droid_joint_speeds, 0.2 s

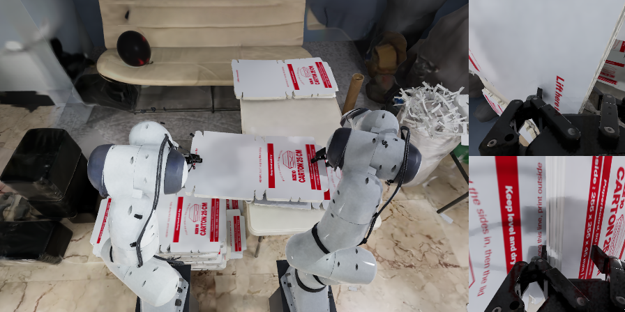R joints -16 25 -15 -120 46 115 -58, 490 -415 82, 5 63 -77, 8 77 63, 67. L joints -38 17 36 -140 -96 135 73, 517 161 81, 34 -61 -72, 5 77 -63, 69. Camera -181 16 1152, 56 -3 -82, -4 -100 1

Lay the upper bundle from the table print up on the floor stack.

[0.17, -0.22, 0.09, -0.36, 0.12, 0.22, 0.05, 0.69, 0.19, -0.09, 0.14, -0.13, 0.20, -0.10, 0.13, 0.68]
